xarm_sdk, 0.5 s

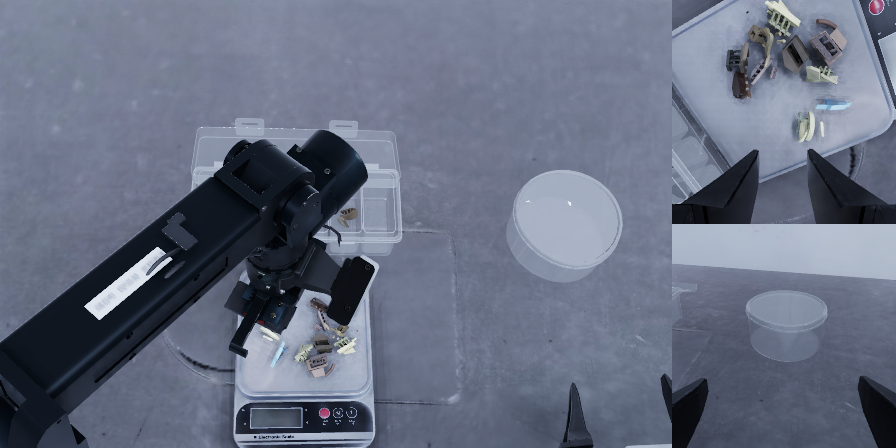R 238 -291 112, 97 8 -22, 9 -99 4, 88. L 331 47 101, 3 0 -100, -91 41 -3, 27. Camera 8 14 892, 46 -3 -89, 2 -100 4
right.set_servo_cartesian([237.7, -290.8, 111.6, 170.5, -77.3, 14.7])
right.set_gripper_position(850)
left.set_servo_cartesian([331.5, 46.7, 101.2, -178.1, 0.6, -114.1])
left.set_gripper_position(257)

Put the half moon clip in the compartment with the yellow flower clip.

left.set_servo_cartesian([318.0, 55.7, 102.2, -180.9, 0.5, -117.4])
left.set_gripper_position(250)
